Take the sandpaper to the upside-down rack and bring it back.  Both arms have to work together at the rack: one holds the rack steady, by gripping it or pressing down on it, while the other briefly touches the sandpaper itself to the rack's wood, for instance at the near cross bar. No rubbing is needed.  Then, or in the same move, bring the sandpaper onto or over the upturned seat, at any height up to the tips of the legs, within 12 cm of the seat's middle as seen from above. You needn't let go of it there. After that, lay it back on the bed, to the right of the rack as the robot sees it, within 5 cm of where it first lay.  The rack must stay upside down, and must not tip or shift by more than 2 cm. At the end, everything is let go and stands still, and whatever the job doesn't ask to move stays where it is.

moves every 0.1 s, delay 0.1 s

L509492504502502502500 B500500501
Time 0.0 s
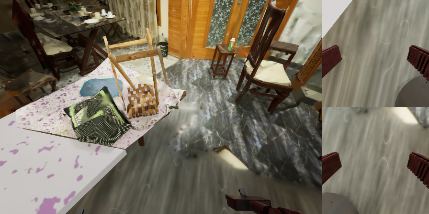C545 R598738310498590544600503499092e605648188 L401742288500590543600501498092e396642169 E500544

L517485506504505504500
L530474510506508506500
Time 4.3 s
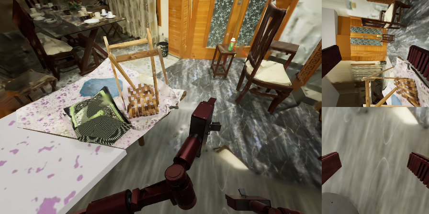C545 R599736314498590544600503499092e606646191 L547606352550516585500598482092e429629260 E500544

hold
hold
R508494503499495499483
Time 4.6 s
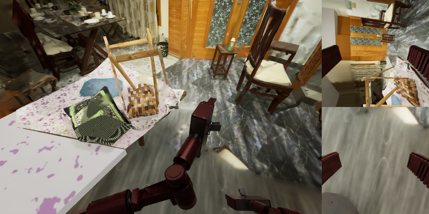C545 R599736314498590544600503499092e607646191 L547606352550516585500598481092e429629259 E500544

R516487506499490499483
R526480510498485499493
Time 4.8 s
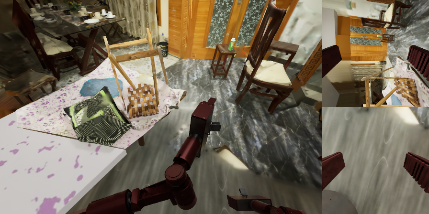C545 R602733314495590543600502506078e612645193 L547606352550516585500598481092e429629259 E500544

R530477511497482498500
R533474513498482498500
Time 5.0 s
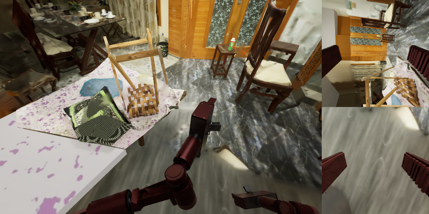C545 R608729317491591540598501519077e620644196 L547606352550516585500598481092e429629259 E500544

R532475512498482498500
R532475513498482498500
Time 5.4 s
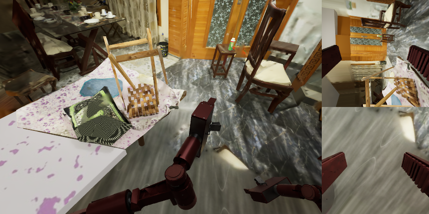C545 R621718322483593533589499546077e635640205 L547606352550516585500598481092e429629259 E500544

R522483508498488498500
R512491505499493499500
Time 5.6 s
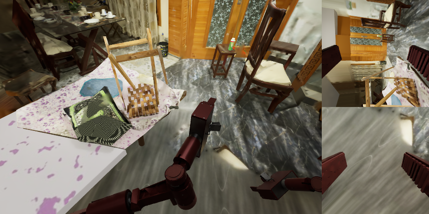C545 R626714323482594530584499554077e639638209 L547606352550516585500598481092e429629259 E500544

R504497502
hold
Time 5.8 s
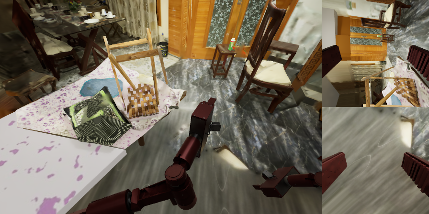C545 R626713324482594530583498556077e640637210 L547606352550516585500598481092e429629259 E500544

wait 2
B505499504
B510498508
B514496510
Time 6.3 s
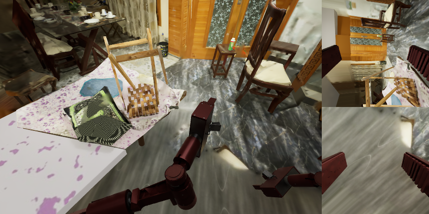C545 R626713325482594530583499556077e640637212 L546606353550516585500598481092e429629260 E500544

B518495512
B519495512
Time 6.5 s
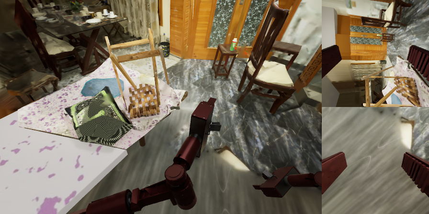C545 R625715323481594530583499556077e639639209 L545608350550516585500598481092e428631257 E500544

B520495512
B520495513
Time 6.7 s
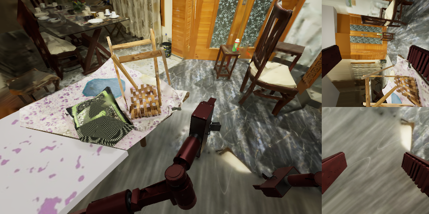C545 R626713328482594530583499556077e640637215 L546605356550516585500598481092e428628263 E500544

B520494513
B519494513
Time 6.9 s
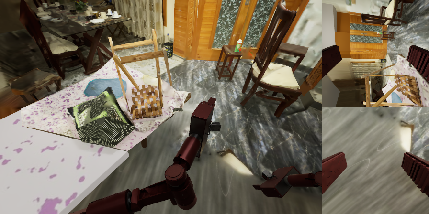C545 R621716326482594530583499555077e634640212 L541609355551516585500598481092e423632262 E500544

B519494513
B519494513
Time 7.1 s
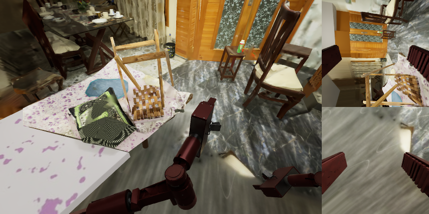C544 R623713326481594530583499556077e637637212 L543605353549516585500598481092e426628259 E500544

B519495513
B520495513
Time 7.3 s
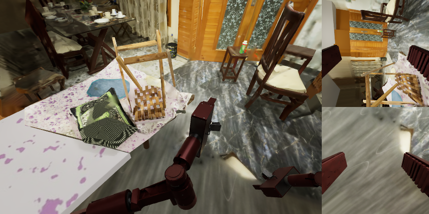C544 R624714324481594529582499558077e641638211 L544607350548516586501598481092e429629254 E500544

B520495513
B520495513
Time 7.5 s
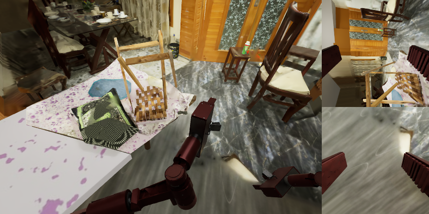C544 R624714324481594529582499558077e641638211 L544607350548516586501598481092e429629254 E500544

B520494513
B519494513
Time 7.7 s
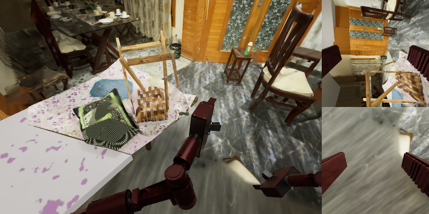C545 R628714330481594530582499557077e643638216 L548607357549516586500598481092e431629263 E500544

B519494513
B519494512
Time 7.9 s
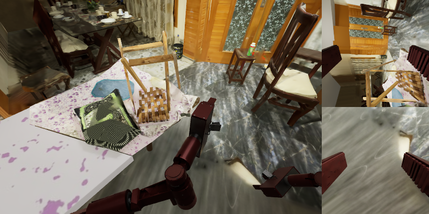C545 R624715325482594530583499556077e638639211 L545608353550516585500598481092e427630259 E500544

B519494512
B520494512
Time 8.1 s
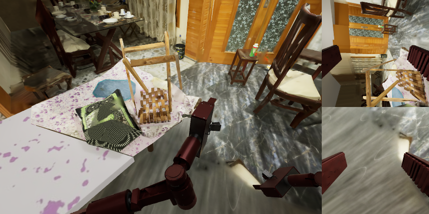C544 R623713324482594530583499555077e636637210 L543606353551516585500598481092e425628261 E500544

B520495513
B520495513
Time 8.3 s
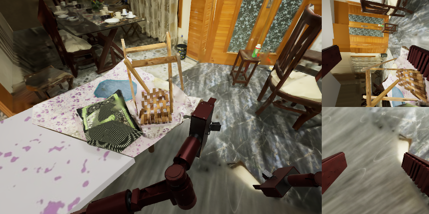C545 R623713324482594530583499556077e636637210 L544606352550516585500598481092e425628259 E500544

B520495513
B519494513
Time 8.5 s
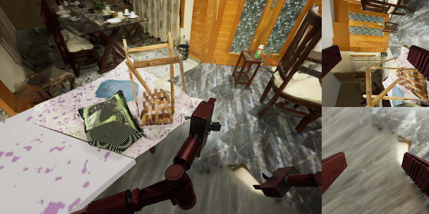C545 R625716328482594530583499555077e639640214 L546609356550516585500598481092e428632264 E500544

B519494513
B519494513
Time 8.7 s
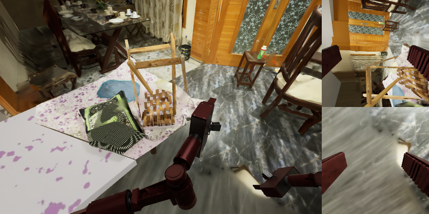C546 R624715324482594530583499556077e638639210 L545608352550516585500598481092e427630259 E500544

B519494513
B519495513
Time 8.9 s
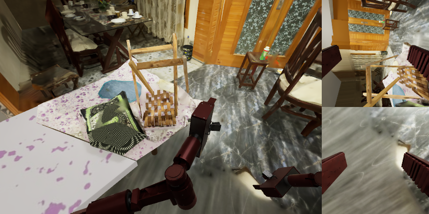C545 R624714326481594530583499556077e639638212 L545607354550516585500598481092e427629260 E500544

B520495513
B520495513
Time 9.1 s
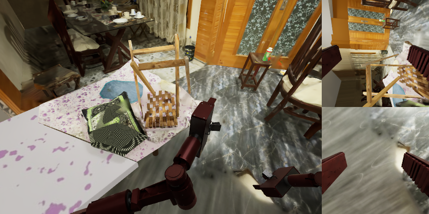C545 R624714326481594530583499556077e639638212 L545607354550516585500598481092e427629260 E500544

B520494513
B519494513
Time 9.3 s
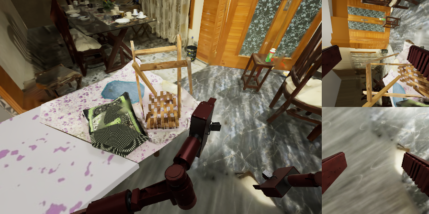C545 R624714326481594530583499556077e639638213 L545607354550516585500598481092e427630260 E500544

B519494513
B519494513
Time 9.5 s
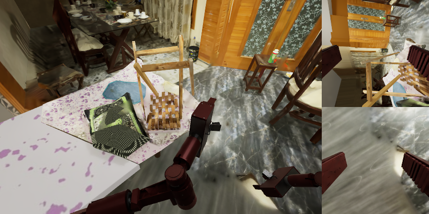C544 R627710326481594530583499556077e641634212 L547603353550516585500598481092e430625260 E500544

B519494513
B519494513
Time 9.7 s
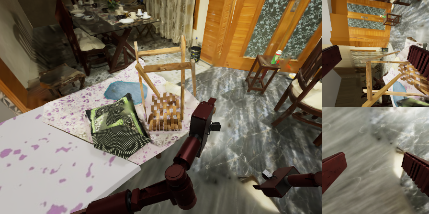C544 R624711328482594530583499555076e637635214 L545603356551516585500598481092e427626264 E500544

B519494512
B519494513
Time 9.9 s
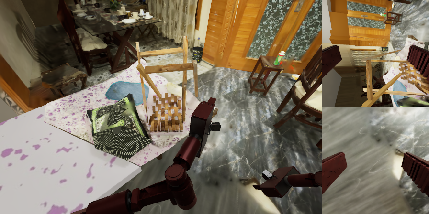C545 R621713326482594530583499556076e635637212 L542606354550516585500598481092e424629260 E500544

B520494513
B520495513
